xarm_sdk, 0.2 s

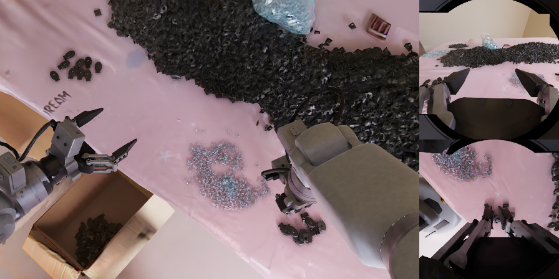R 497 -148 48, 0 0 -100, 85 -52 0, 16. L 420 216 152, 96 -15 -25, -15 -99 1, 98. Camera 189 -161 953, 35 24 -91, 57 -82 0
right.set_servo_cartesian([496.6, -147.5, 47.8, 180.0, -0.1, 58.5])
right.set_gripper_position(134)
left.set_servo_cartesian([420.3, 215.7, 152.2, 177.4, -75.5, -6.0])
left.set_gripper_position(850)

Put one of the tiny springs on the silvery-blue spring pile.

right.set_servo_cartesian([498.0, -147.5, 35.2, 179.9, -0.1, 51.3])
right.set_gripper_position(131)
